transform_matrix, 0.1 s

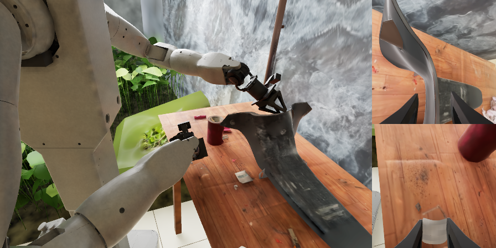R 393 36 80, 15 69 -70, 96 7 28, 25. L 715 118 216, 76 -30 -57, 23 -71 67, 34. Camera 362 -622 626, 0 84 -54, 100 0 0
right matrix: -0.239 0.959 0.155 0.393 0.717 0.067 0.694 0.036 0.655 0.277 -0.703 0.080; gripper: 0.025
left matrix: 0.604 0.228 0.764 0.715 0.641 -0.708 -0.296 0.118 0.473 0.668 -0.574 0.216; gripper: 0.034

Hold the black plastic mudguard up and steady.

right matrix: -0.178 0.965 0.194 0.402 0.720 -0.006 0.693 0.011 0.670 0.264 -0.694 0.077; gripper: 0.018
left matrix: 0.603 0.225 0.766 0.717 0.644 -0.703 -0.301 0.113 0.471 0.674 -0.569 0.212
